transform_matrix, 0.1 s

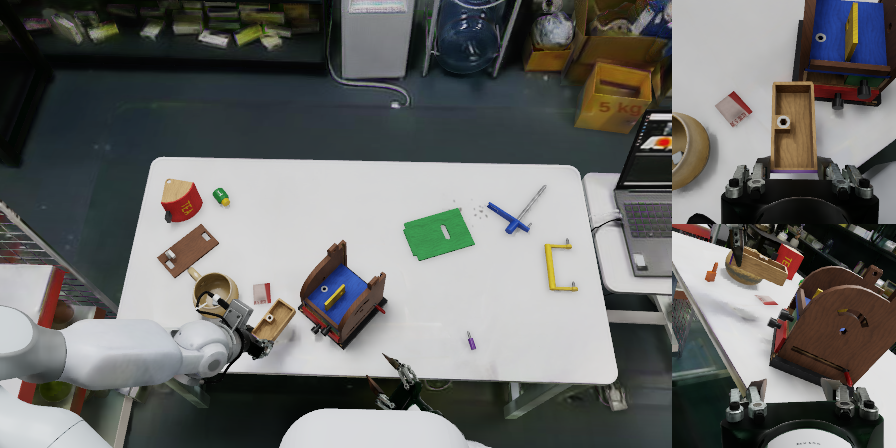R 351 -72 65, 73 55 -41, 69 -56 47, 61. L 402 185 101, 34 -22 -91, -56 -83 -1, 48. Camera 48 -13 1338, 46 3 -89, 3 -100 -2
right matrix: -0.029 0.688 0.726 0.351 0.623 -0.555 0.551 -0.072 0.782 0.468 -0.412 0.065; gripper: 0.061
left matrix: 0.758 -0.558 0.338 0.402 -0.512 -0.830 -0.221 0.185 0.404 -0.005 -0.915 0.101; gripper: 0.048

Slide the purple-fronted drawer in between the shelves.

right matrix: -0.008 0.700 0.714 0.359 0.643 -0.543 0.539 -0.064 0.766 0.464 -0.446 0.074; gripper: 0.062
left matrix: 0.738 -0.594 0.320 0.403 -0.549 -0.805 -0.227 0.170 0.393 -0.008 -0.920 0.090; gripper: 0.004
